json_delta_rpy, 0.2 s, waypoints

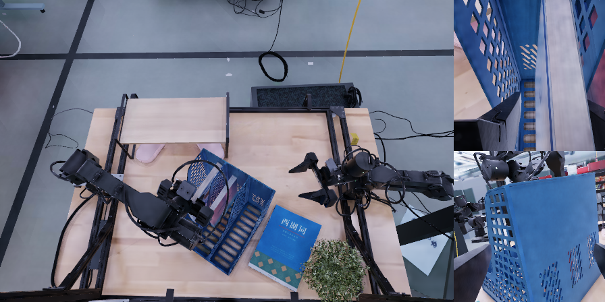R -35 -219 217, -23 97 9, 95 25 -19, 80. L -69 88 215, 60 -37 -71, -54 -84 -3, 35. Camera -310 -36 1041, 42 4 -91, 2 -100 -3

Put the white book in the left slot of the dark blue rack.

{"right": {"position": {"x": 0.3, "y": 0.1, "z": -0.1}, "rotation": {"roll": 0.0, "pitch": 0.0, "yaw": -0.1}}, "left": {"position": {"x": -19.0, "y": 11.9, "z": 23.1}, "rotation": {"roll": -1.9, "pitch": -2.5, "yaw": -5.7}, "grip": 0.55}}
